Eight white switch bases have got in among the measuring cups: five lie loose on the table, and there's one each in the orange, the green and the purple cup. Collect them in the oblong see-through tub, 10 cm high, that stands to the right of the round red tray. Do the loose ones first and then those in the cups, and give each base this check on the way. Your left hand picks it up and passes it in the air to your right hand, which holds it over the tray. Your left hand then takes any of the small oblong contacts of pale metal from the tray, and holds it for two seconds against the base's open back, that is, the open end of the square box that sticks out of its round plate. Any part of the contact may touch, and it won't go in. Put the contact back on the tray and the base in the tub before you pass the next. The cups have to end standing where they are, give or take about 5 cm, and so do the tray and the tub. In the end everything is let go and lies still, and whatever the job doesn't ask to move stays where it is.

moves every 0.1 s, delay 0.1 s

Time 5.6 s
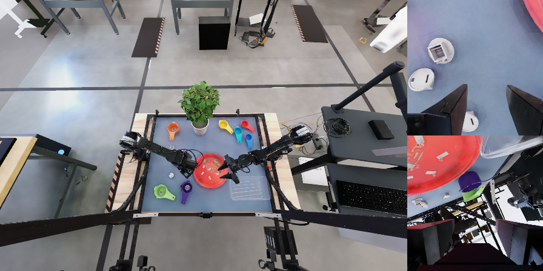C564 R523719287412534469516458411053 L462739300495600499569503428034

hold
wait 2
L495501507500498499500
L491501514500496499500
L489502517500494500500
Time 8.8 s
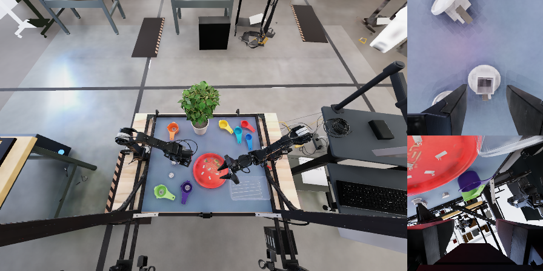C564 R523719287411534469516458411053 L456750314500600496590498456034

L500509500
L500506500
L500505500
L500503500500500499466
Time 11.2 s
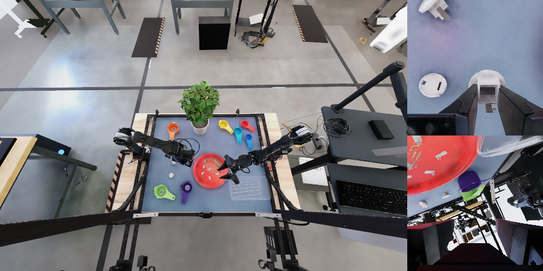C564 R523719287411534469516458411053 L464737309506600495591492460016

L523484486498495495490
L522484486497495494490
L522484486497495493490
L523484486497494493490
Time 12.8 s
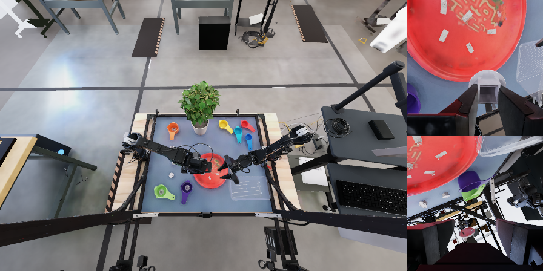C564 R523719287411534469516458411053 L500712288546588487588453495016

L519486488494494493490
L516488491495495493490
L513490492495495493490
L509493494495495494490
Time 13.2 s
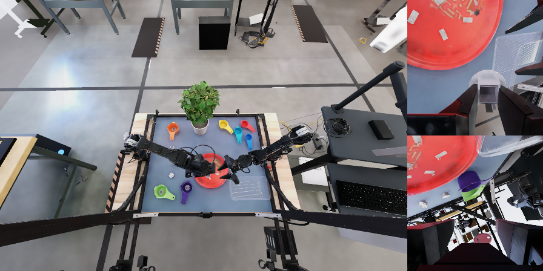C564 R523719287411534469516458411053 L507708284555582484583445505016

L508495495495496494490
L506496497495496494490
L505496497496496494490
L504496497496497495490
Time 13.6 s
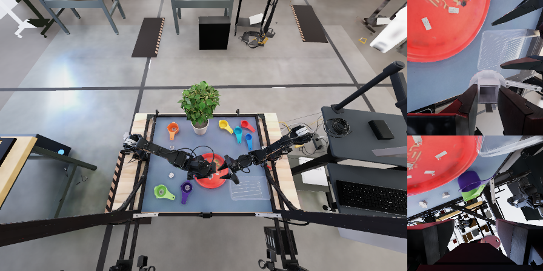C564 R523719287411534469516458411053 L510706282563576483578439514016

L504497497496497496490
L504497498496497496490
L503496498497498496490
L502497499498499498490
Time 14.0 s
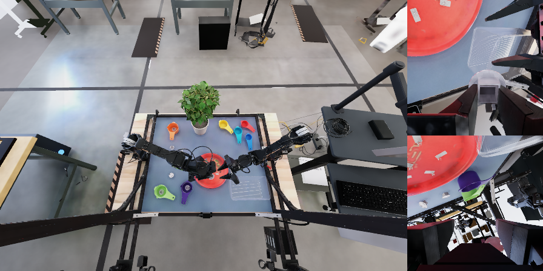C564 R523719287411534469516458411053 L511705281568571482574435520016

hold
hold
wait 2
L505504505
L510509512
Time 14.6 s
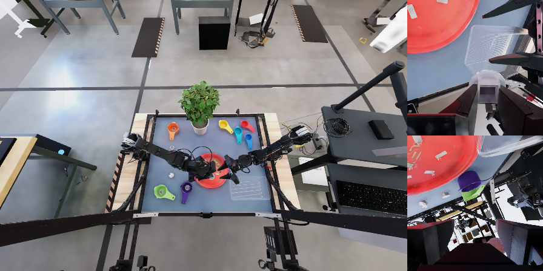C564 R523719287411534469516458411053 L512705282568571482573435521017

L514513516
L514514516
L508508509
L507508506
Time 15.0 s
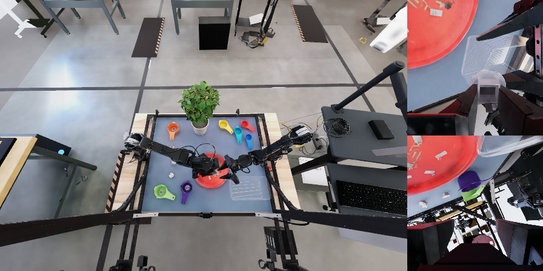C564 R523719287411534469516458411053 L517710288568571482573435521017

L509508506
L507507505
L506505502
L507506500
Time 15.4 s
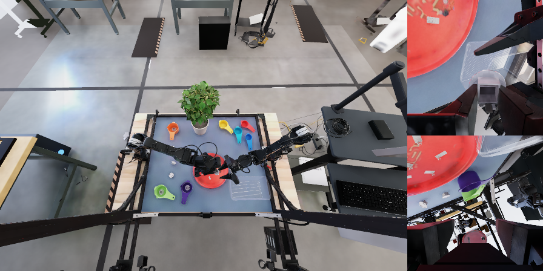C564 R523719287411534469516458411053 L519712289568571481573435521017

L505505500
L504504500
L504503500
L503503500
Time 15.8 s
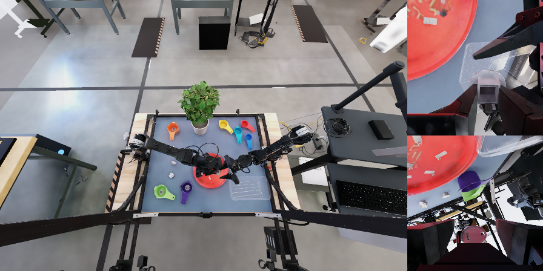C564 R523719287411534469516458411053 L521714289568571482573435521017

L503503500
L503503499
L503503499
L503502500
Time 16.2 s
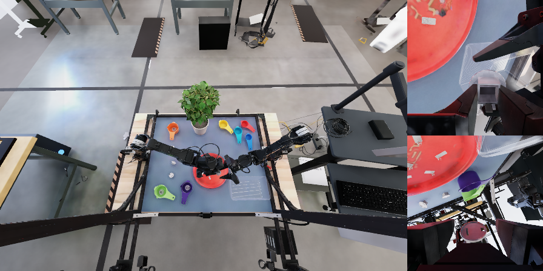C564 R523719287411534469516458411053 L522715289568571482573435521017

L503503500
L504503500
L502502499
hold
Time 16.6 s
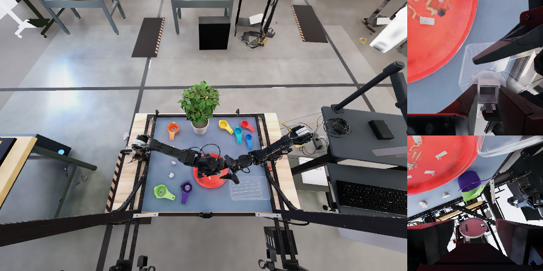C564 R523719287411534469516458411053 L523717288568571482573435521017

hold
hold
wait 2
R500500500500500500460
R500500500500500500460
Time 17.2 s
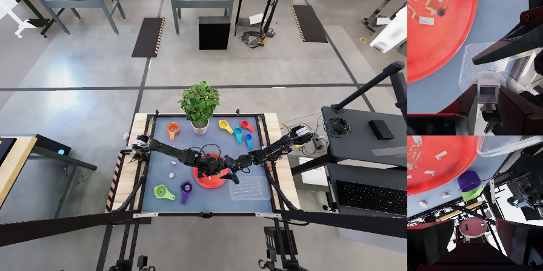C564 R523719287411534469516458411040 L523717288568571482573435521017

R500500500500500500460
R501500500500500500468
R501500500500500500468
R500501500500500500468
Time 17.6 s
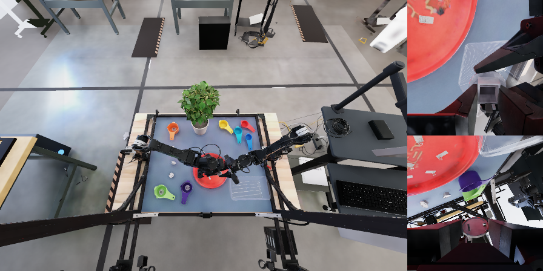C564 R523719287411534469515458410032 L523716288568571481573435521017

hold
hold
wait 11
L500500500500500500514
L500500500500500500512
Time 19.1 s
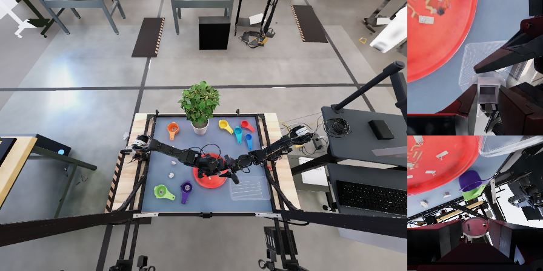C564 R523719287411534469515458410032 L523716288568571481573435521017

L500500500500500500510
hold
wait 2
L493493502
L485486504
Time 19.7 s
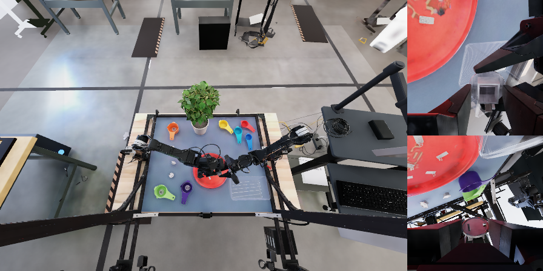C564 R523719287411534469515458410032 L522716289568571481574436521027

L479494505505501502500
L477506505510503504500
L478517503512505506500
L481522502513506506500
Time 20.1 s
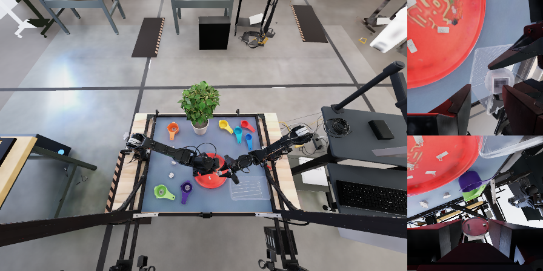C564 R523719287411534469515458410032 L514716290564576486577437511027

L483524502513506506500
L483524502513506507500
L484524502512506507500
L484525502512506507500
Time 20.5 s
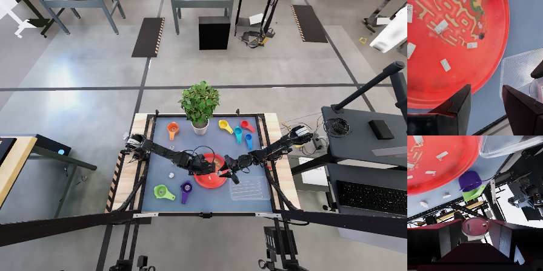C564 R523719287411534469515458410032 L507725291556583495583444494027

L484525502512506507500
L483525502512506508500
L490515501507504505500
L492513501506504505500
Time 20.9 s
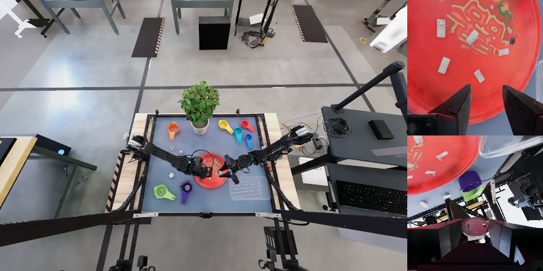C564 R523719287411534469515458410032 L501734291547588503586454479027

L491514502508505506500
L493511501507505505500
L494508501507505506500
L494508501508505507500
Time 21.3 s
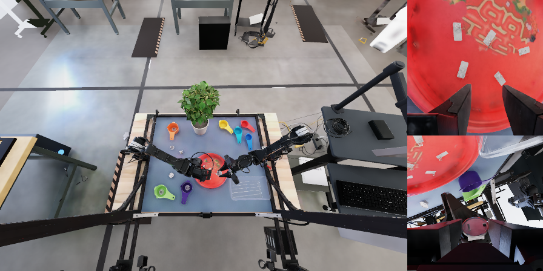C564 R523719287411534469515458410032 L499738292542591508588462470027

L495507501506504505500
L497505500506505506500
L496505501508506507500
L497505500506505506500
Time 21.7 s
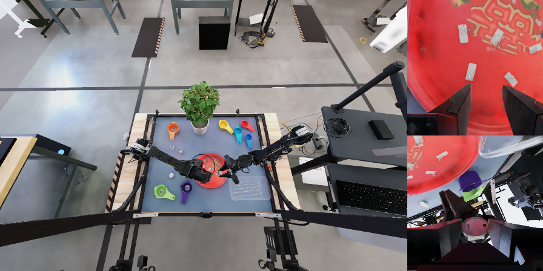C564 R523719287411534469515458410032 L496741292533593515588475460027

L497504500506505506500
L498503501507506507500
L498503501505504506500
L498503500505505507500
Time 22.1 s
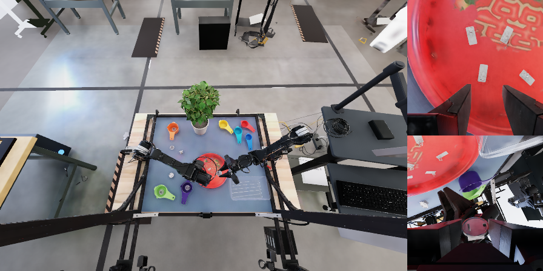C564 R523719287411534469515458410032 L495742292527594520586486451027

L498503501507506508500
L496504501508507510500
L497504500508508511500
L499502500505505506500
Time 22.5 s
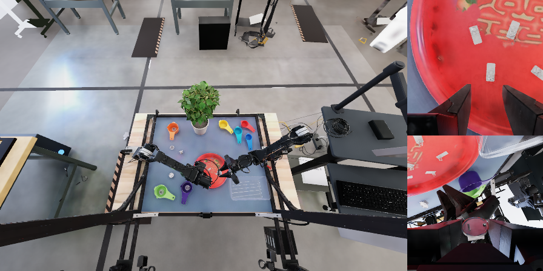C564 R523719287411534469515458410032 L494743292518595526583499445027

L499500500502502502500
hold
hold
hold
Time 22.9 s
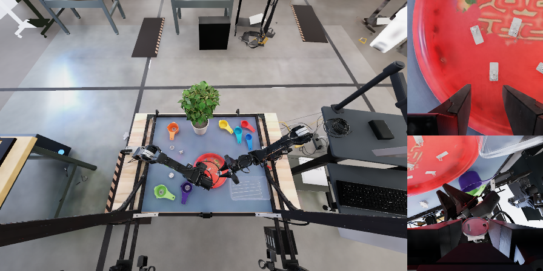C564 R523719287411534469515458410032 L494744292515595528581505442027

hold
L502501500
L503503501
L503504501
L503504500
L503505499
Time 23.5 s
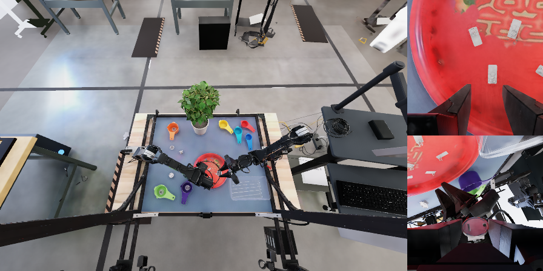C564 R523719287411534469515458410032 L495745292515595528582504442027

L504504500
L504504500
L503504500
L503504500
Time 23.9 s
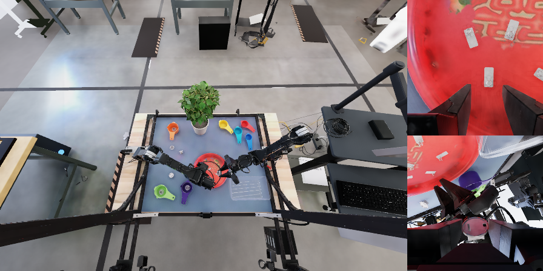C564 R523719287411534469515458410032 L496747292515595528582504442027

L502505500
L502505500
L501505500
L501505500
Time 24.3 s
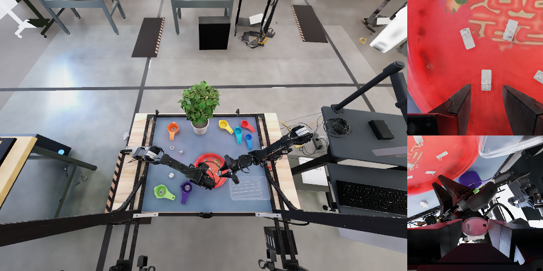C564 R523719287411534469515458410032 L497748293515595528582504442027

L501505500
L501506500
L501506500
L500506500
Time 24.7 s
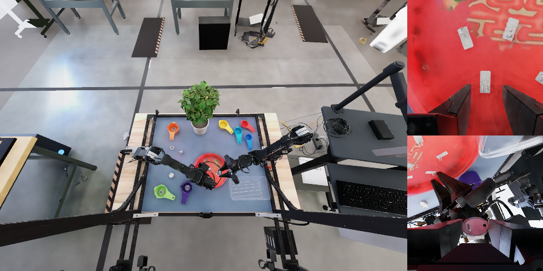C564 R523719287411534469515458410032 L498750293515595528582504442027

L500505500
L500505500
L500504500
L500504500
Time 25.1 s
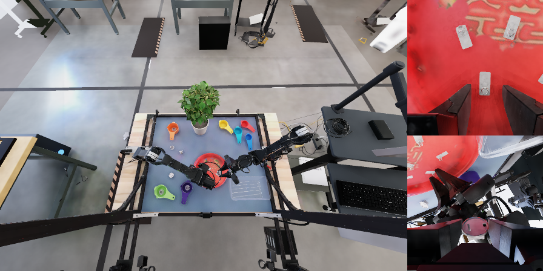C564 R523719287411534469515458410032 L498752293515595528582504442027

L499504500
L500504500
L500500500
hold
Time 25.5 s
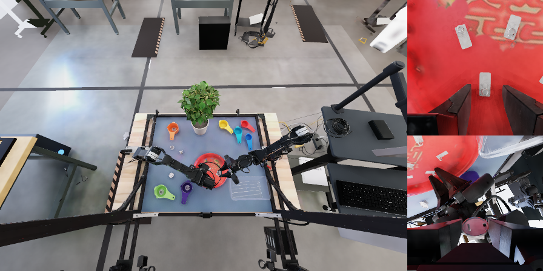C564 R523719287411534469515458410032 L498752293516595528582504442027

hold
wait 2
L500502500
L499504499
L498505499
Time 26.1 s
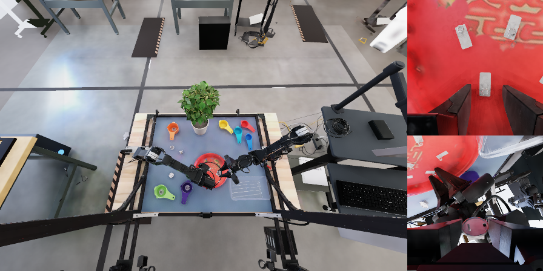C564 R523719287411534469515458410032 L498752293516595528582504442027

L500500500
hold
L500500500
hold
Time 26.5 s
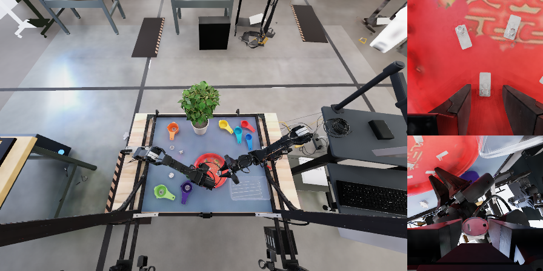C564 R523719287411534469515458410032 L498752293516594529582504442027

hold
L499499501
L499498501
L499499500500500500473
L500499500500500500473
L500499500500500500485
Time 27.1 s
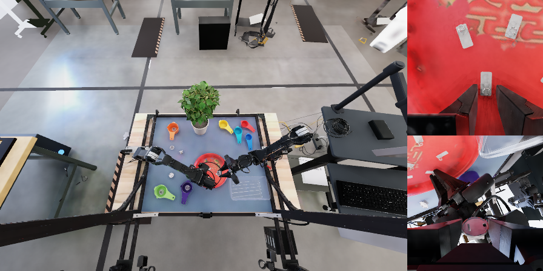C564 R523719287411534469515458410032 L497752293515595528582505442008

L500498500500500499493
L501499500500500499493
L500500501500500500493
L501490500499502499493
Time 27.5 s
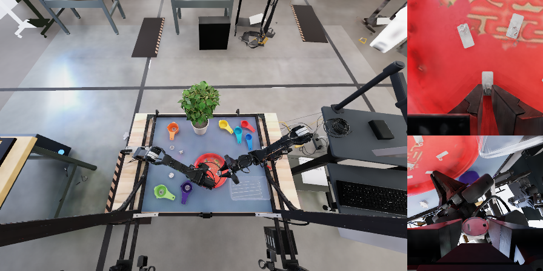C564 R523719287411534469515458410032 L498752293515595528582504442008

L501481500499504498493
L504476500499511494493
L507477500499516492493
L509478499499518490494
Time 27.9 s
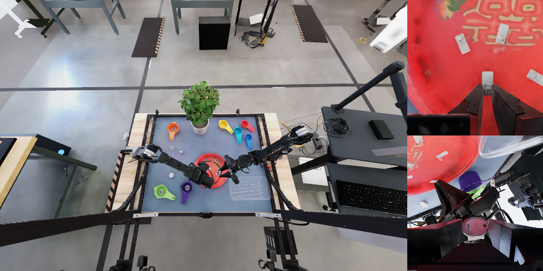C564 R523719287411534469515458410032 L499744293525594524573498432008

L509477500499518490494
L510477500500518490494
L510476500500518489494
L510478500501517489494
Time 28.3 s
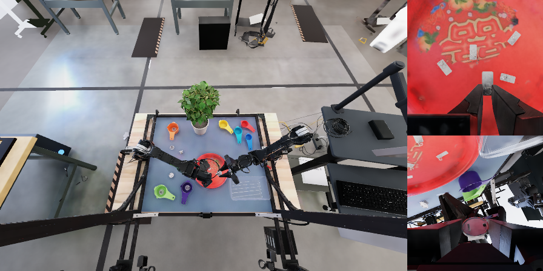C564 R523719287411534469515458410032 L503735292542590514553488416008

L510478499502516489494
L509479500503516488494
L508480500503516487494
L508483500503516487494
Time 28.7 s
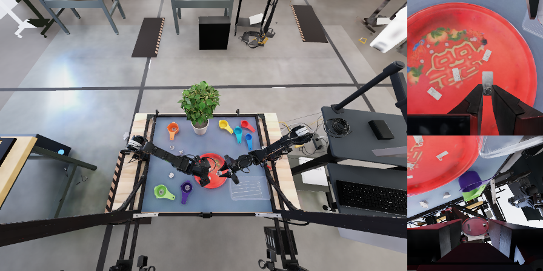C564 R523719287411534469515458410032 L506727292558581504530484406008

L507485499504516487494
L505487499504515487494
L505489500505515487494
L504491499505514486494
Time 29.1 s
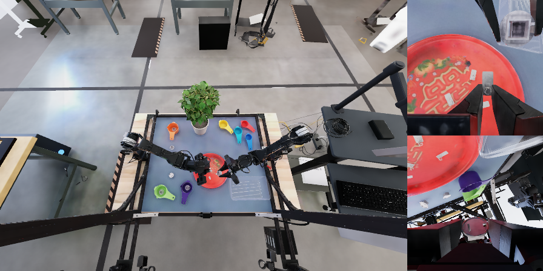C564 R523719287411534469515458410032 L509722292571570494506485401008

L504491500505513485494
L503491499506513485494
L503492499507513485494
L503493499507512484494
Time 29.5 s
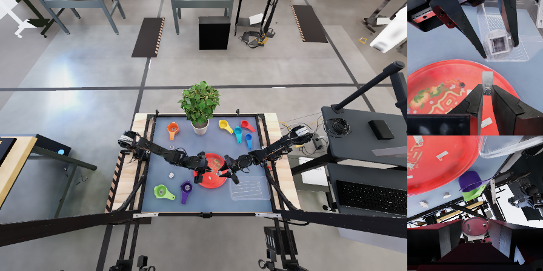C564 R523719287411534469515458410032 L510719292582555484485494401008

L502495500506511484494
L501496500504507491494
L500499499501503497494
L500499500
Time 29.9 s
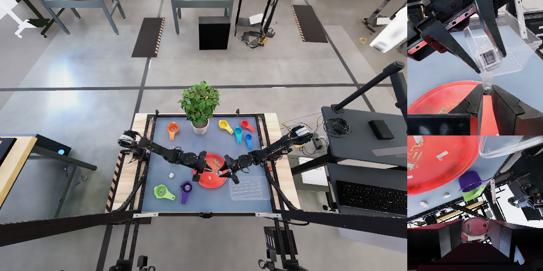C564 R523719287411534469515458410032 L511717292587545477474502404008

hold
hold
hold
L506495499
L513491497
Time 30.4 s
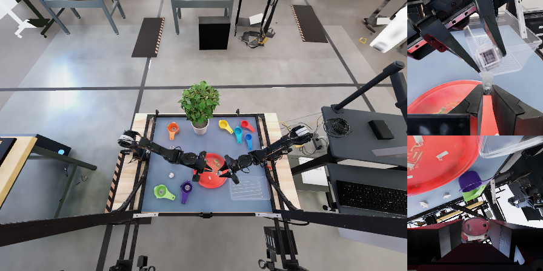C564 R523719287411534469515458410032 L512717291587544477474501403008

L515491496499501500494
L513495496
L508498498
L506502499
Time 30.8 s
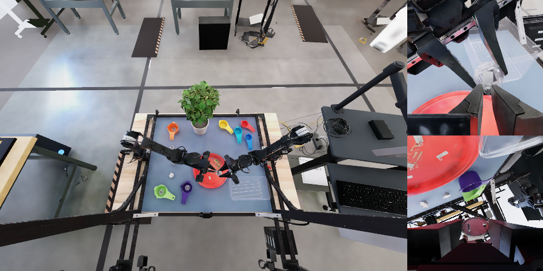C564 R523719287411534469515458410032 L517714290587544476473500404008

L506503498499500501494
L505503498
L504502499
L503502499
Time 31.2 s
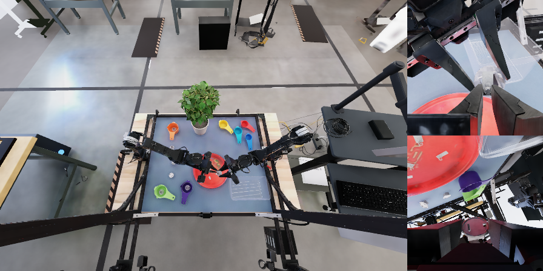C564 R523719287411534469515458410032 L519716290586545476473499404008

L502501499
L502502499
L503502499
L504503499
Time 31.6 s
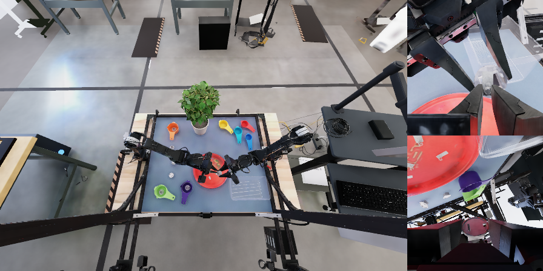C564 R523719287411534469515458410032 L520717290586545476473499404008

L504503500
L502502499
R500498500
R499497501
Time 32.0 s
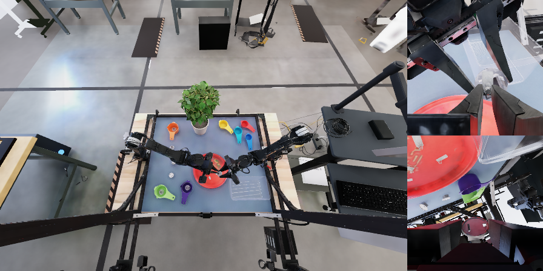C564 R523720286412535468516458411032 L521717289586544476473499404008

R499498501
L500502500
L500502500
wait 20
L497499501
L494496502
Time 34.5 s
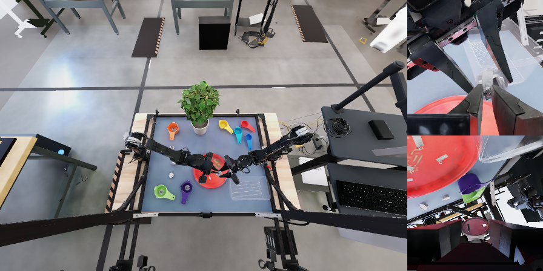C564 R523720287412535468516458411032 L520716289586544476473499404008

L489498503500500501494
L486501503501500503494
R502503500 L490501502
R506503498507497497490 L493506501501500504494
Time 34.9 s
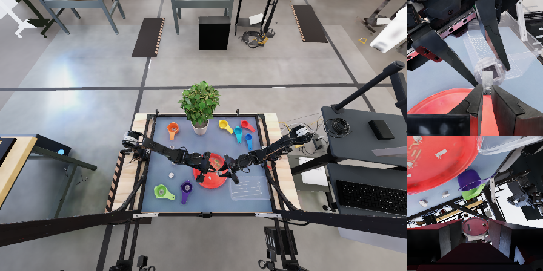C564 R523719287411534469515458411032 L516716290585547476473499404008

R512505495514495495490 L492510501501500505494
R508502496510496497490 L495506501501500504494
R508502497509496497490 L495508500501500505494
R510503496512495496490 L494509500502500506494
